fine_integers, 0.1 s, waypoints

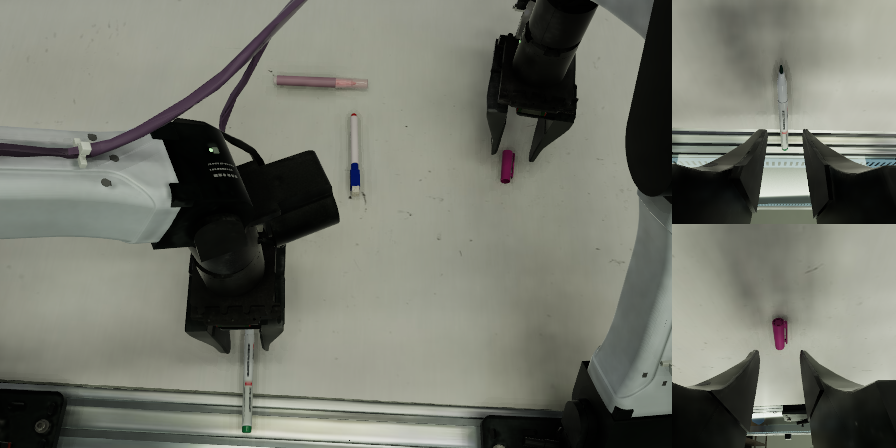R 343 -254 45, -1 0 -100, -14 -99 0, 40. L 98 33 44, 2 -1 -100, 6 -100 1, 38. Camera -99 -65 704, 44 2 -90, 5 -100 1
34250,-25447,4461,31300,-2276,-222,4000,9803,3330,4401,31271,919,355,3755

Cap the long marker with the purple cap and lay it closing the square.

34208,-25453,3210,31328,-2173,-208,4012,9239,3591,2809,31503,1072,-52,3796
